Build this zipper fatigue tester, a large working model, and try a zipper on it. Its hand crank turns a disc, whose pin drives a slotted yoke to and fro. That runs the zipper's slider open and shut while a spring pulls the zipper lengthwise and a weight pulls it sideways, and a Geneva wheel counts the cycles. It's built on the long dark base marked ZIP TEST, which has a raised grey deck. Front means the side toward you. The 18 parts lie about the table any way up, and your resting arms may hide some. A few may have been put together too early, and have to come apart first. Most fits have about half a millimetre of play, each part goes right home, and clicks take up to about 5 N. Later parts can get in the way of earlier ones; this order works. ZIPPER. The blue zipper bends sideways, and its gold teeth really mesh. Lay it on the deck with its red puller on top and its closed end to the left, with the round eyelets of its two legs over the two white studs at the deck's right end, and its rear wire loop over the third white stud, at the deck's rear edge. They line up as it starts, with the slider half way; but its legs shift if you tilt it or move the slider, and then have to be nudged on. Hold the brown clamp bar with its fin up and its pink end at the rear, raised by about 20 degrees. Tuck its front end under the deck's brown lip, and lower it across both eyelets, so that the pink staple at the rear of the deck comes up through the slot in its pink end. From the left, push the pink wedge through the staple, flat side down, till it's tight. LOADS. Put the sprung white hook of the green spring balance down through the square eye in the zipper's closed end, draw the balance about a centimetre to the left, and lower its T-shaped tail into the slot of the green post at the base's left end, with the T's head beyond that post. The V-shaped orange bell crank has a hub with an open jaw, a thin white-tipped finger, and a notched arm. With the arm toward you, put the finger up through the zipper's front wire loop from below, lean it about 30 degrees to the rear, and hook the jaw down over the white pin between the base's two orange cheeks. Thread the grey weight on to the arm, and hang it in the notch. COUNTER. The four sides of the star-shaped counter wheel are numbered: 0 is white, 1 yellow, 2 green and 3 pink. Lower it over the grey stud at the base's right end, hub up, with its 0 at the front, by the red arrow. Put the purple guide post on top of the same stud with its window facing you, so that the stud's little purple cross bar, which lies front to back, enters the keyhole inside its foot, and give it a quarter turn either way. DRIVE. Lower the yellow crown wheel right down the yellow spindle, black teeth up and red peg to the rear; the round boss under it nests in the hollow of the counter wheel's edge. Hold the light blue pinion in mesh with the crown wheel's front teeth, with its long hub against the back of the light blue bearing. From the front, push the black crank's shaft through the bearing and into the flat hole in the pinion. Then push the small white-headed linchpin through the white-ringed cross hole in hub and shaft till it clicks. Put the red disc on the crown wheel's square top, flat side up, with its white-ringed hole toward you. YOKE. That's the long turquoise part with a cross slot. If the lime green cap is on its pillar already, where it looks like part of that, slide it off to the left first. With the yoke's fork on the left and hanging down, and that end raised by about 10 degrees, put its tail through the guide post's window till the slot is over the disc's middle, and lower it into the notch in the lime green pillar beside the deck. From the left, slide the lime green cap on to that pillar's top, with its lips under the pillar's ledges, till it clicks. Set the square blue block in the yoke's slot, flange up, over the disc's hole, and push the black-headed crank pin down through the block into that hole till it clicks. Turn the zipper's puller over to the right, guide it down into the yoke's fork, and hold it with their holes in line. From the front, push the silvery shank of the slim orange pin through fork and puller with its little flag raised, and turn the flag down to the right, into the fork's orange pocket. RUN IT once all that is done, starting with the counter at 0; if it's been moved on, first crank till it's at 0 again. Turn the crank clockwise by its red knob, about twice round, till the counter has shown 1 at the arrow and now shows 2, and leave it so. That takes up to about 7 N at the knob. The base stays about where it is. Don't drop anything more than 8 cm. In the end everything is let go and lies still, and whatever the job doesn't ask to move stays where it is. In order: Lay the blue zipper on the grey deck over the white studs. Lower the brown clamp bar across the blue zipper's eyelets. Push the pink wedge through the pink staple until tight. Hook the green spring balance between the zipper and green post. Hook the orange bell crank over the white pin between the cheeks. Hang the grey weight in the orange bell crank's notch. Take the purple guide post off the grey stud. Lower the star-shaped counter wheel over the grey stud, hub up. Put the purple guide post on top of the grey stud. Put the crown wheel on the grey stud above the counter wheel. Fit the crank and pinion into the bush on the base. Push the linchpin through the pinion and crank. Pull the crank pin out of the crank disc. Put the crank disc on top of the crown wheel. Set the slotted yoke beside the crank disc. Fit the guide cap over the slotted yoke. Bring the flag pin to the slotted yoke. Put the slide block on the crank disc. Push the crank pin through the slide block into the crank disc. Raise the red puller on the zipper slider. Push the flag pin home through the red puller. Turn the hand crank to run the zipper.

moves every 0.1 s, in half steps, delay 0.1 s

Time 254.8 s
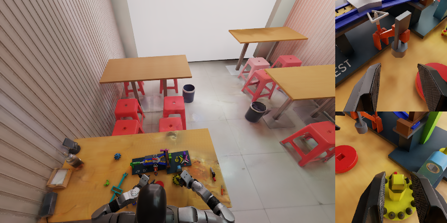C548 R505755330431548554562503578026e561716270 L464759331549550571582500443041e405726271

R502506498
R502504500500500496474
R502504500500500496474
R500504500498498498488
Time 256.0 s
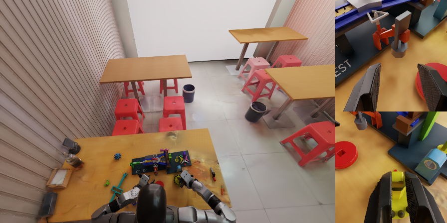C548 R507753329433552553562501578013e562712271 L464759331549550571582500443041e405726271

R494464506504500506490
R494476506
R494486506
R496490504
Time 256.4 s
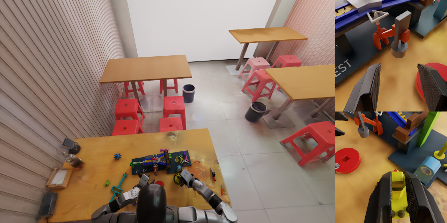C548 R506749329432551553563502578013e562709270 L464759331549550571582500443041e405726271

R496490504
R496492502
R496492502
R496492502
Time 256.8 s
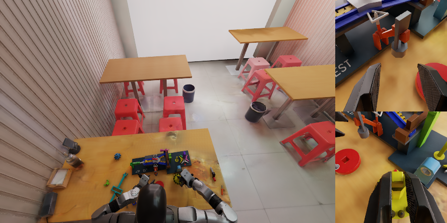C548 R506749329432551553563502578013e562709270 L464759331549550571582500443041e405726271

R498496502
hold
hold
hold
